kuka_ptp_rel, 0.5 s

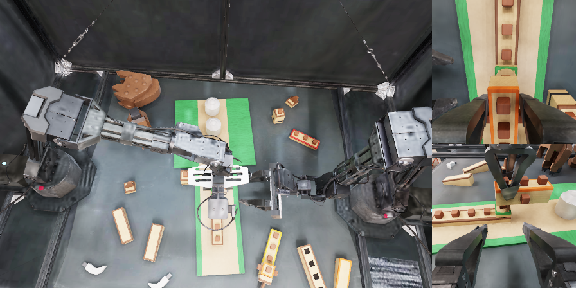R joints 2 16 68 -1 -71 0, -10 -85 58, -3 97 -24, 100 3 0, 48. L joints -1 28 -11 1 72 82, -8 -12 81, 0 -1 -100, -11 99 -1, 31. Camera -260 -17 867, 44 2 -90, 8 -100 1

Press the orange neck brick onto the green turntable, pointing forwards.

R: PTP_REL {A1 0.00, A2 0.03, A3 0.01, A4 0.00, A5 -0.05, A6 0.00}
R: GRIP(47.9)
L: PTP_REL {A1 -0.12, A2 0.51, A3 0.44, A4 0.03, A5 -0.82, A6 -0.19}
L: GRIP(0.0)
